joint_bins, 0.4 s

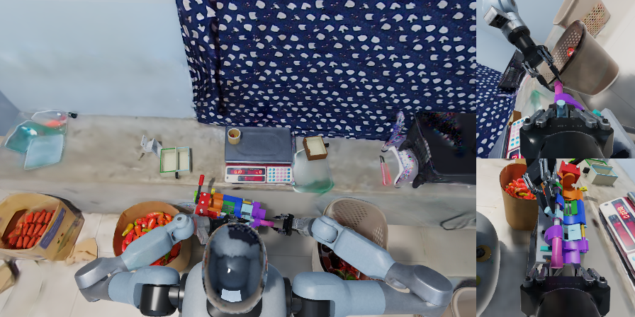R joints -26 7 -35 124 26 -15 -23, 349 -155 62, 32 57 -76, 95 -16 28, 41. L joints 46 -36 18 -115 24 -20 21, 335 -36 88, 22 -90 -37, -51 21 -83, 18. Camera -88 -12 1334, 52 2 -85, 4 -100 0

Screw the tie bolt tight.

100 119 107 148 81 135 213 102 128 128 128 128 128 128 128 44
